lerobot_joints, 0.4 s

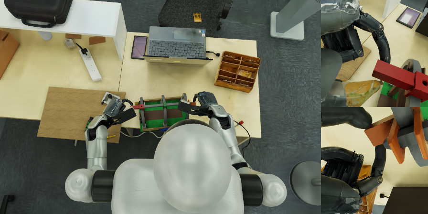R joints -22 0 19 -97 61 39 21, 406 -112 137, 8 32 -95, 99 11 12, 22, tips 28 112 124, 18 140 134, 2 107 74, -19 110 78, -39 109 74. L joints -7 3 6 -103 -45 -36 -8, 371 198 164, 10 -69 -72, -99 -14 0, 27, tips 55 -112 114, 58 -146 129, 28 -105 67, 7 -114 72, -12 -119 68. Camera -21 46 1323, 33 1 -94, 3 -100 0
{"right_j1.pos": -21.8, "right_j2.pos": 0.0, "right_j3.pos": 18.8, "right_j4.pos": -96.6, "right_j5.pos": 61.4, "right_j6.pos": 39.3, "right_j7.pos": 21.1, "right_grip.pos": 23, "right_thumb_x.pos": 28.0, "right_thumb_y.pos": 111.7, "right_thumb_z.pos": 124.2, "right_index_x.pos": 18.0, "right_index_y.pos": 140.1, "right_index_z.pos": 134.3, "right_middle_x.pos": 2.0, "right_middle_y.pos": 107.2, "right_middle_z.pos": 74.1, "right_ring_x.pos": -19.5, "right_ring_y.pos": 110.1, "right_ring_z.pos": 77.6, "right_little_x.pos": -39.5, "right_little_y.pos": 108.7, "right_little_z.pos": 74.3, "left_j1.pos": -6.8, "left_j2.pos": 2.6, "left_j3.pos": 5.5, "left_j4.pos": -102.8, "left_j5.pos": -44.5, "left_j6.pos": -36.3, "left_j7.pos": -7.9, "left_grip.pos": 28, "left_thumb_x.pos": 55.3, "left_thumb_y.pos": -112.3, "left_thumb_z.pos": 114.2, "left_index_x.pos": 57.7, "left_index_y.pos": -145.7, "left_index_z.pos": 128.8, "left_middle_x.pos": 28.3, "left_middle_y.pos": -104.9, "left_middle_z.pos": 67.4, "left_ring_x.pos": 7.2, "left_ring_y.pos": -114.0, "left_ring_z.pos": 71.8, "left_little_x.pos": -12.5, "left_little_y.pos": -119.2, "left_little_z.pos": 67.9}

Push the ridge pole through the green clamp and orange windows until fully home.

{"right_j1.pos": -21.8, "right_j2.pos": 0.0, "right_j3.pos": 18.8, "right_j4.pos": -96.6, "right_j5.pos": 61.4, "right_j6.pos": 39.4, "right_j7.pos": 21.2, "right_grip.pos": 44, "right_thumb_x.pos": 26.4, "right_thumb_y.pos": 106.9, "right_thumb_z.pos": 127.2, "right_index_x.pos": 18.1, "right_index_y.pos": 147.0, "right_index_z.pos": 136.2, "right_middle_x.pos": 2.0, "right_middle_y.pos": 107.2, "right_middle_z.pos": 74.1, "right_ring_x.pos": -19.5, "right_ring_y.pos": 110.1, "right_ring_z.pos": 77.6, "right_little_x.pos": -39.5, "right_little_y.pos": 108.7, "right_little_z.pos": 74.3, "left_j1.pos": -6.8, "left_j2.pos": 2.6, "left_j3.pos": 5.5, "left_j4.pos": -102.8, "left_j5.pos": -44.5, "left_j6.pos": -36.3, "left_j7.pos": -7.9, "left_grip.pos": 34, "left_thumb_x.pos": 55.3, "left_thumb_y.pos": -112.7, "left_thumb_z.pos": 114.0, "left_index_x.pos": 57.5, "left_index_y.pos": -145.0, "left_index_z.pos": 128.7, "left_middle_x.pos": 28.3, "left_middle_y.pos": -104.9, "left_middle_z.pos": 67.4, "left_ring_x.pos": 7.2, "left_ring_y.pos": -114.0, "left_ring_z.pos": 71.8, "left_little_x.pos": -12.5, "left_little_y.pos": -119.2, "left_little_z.pos": 67.9}
